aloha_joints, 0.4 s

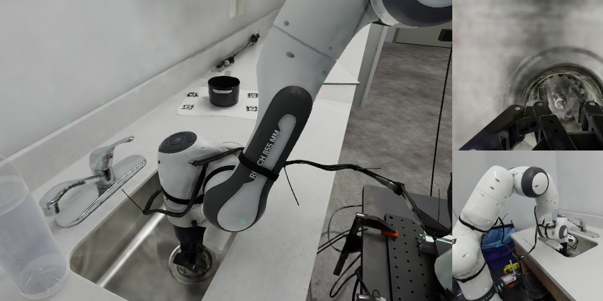R joints -7 42 16 -115 -22 152 27, 561 114 -158, -5 1 -100, 2 100 1, 29. Camera 347 478 460, 29 -77 -57, -93 -36 0
[-0.116, 0.733, 0.284, -2.004, -0.387, 2.651, 0.476, 0.33]

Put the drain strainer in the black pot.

[-0.095, 0.767, 0.271, -1.962, -0.392, 2.645, 0.487, 0.34]
